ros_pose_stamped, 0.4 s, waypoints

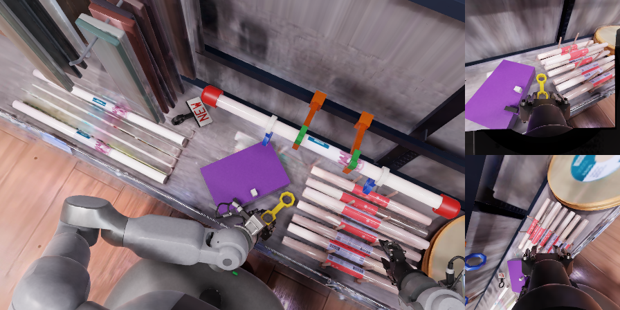R 420 -349 207, 40 22 -89, -69 -56 -45, 51. L 391 -43 72, 54 -20 -82, -34 -94 0, 36. Camera 181 -19 1291, 26 13 -96, 45 -89 0
right_pose: {position: {x: 0.4201, y: -0.3486, z: 0.2067}, orientation: {x: -0.873, y: 0.428, z: -0.135, w: 0.192}}
right_gripper: {position: 0.0509}
left_pose: {position: {x: 0.3912, y: -0.0426, z: 0.0715}, orientation: {x: 0.939, y: -0.166, z: 0.296, w: 0.054}}
left_gripper: {position: 0.0358}

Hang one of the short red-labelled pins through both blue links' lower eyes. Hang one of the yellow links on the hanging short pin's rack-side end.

right_pose: {position: {x: 0.4691, y: -0.3412, z: 0.1436}, orientation: {x: -0.774, y: 0.600, z: -0.060, w: 0.191}}
right_gripper: {position: 0.0501}
left_pose: {position: {x: 0.3911, y: -0.0415, z: 0.0716}, orientation: {x: 0.940, y: -0.165, z: 0.295, w: 0.052}}
left_gripper: {position: 0.0351}
